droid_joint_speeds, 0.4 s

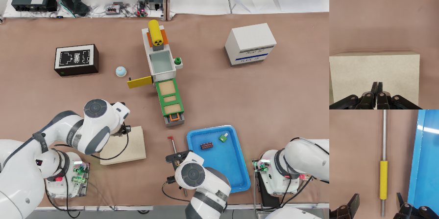R joints -2 -41 102 -138 57 133 44, -60 -50 97, 0 2 -100, 27 -96 -2, 62. L joints -13 -46 -63 -165 -51 127 -37, 132 237 147, 1 1 -100, 14 -99 0, 0. Camera -86 18 1053, 35 1 -94, -1 -100 -1

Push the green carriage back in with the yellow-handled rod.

[-0.01, 0.02, 0.01, 0.00, -0.01, 0.01, 0.00, 0.26, 0.00, 0.00, 0.00, -0.01, -0.01, 0.00, 0.01, 1.00]
